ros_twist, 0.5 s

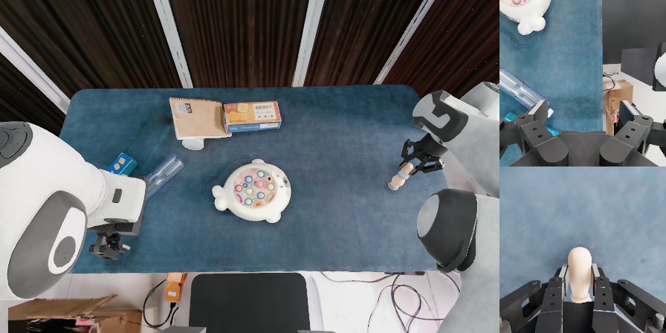R 599 -520 36, -19 19 -96, -69 -73 0, 26. L 327 256 315, -2 1 -100, -100 1 2, 85. Camera 211 -4 868, 42 2 -91, 3 -100 -1

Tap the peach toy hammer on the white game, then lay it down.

right_twist: {linear: {x: -0.026, y: 0.171, z: 0.184}, angular: {x: 0.00, y: 0.00, z: 0.00}}
right_gripper: {position: 0.000}
left_twist: {linear: {x: 0.000, y: 0.000, z: 0.000}, angular: {x: 0.00, y: 0.00, z: 0.00}}
left_gripper: {position: 0.085}
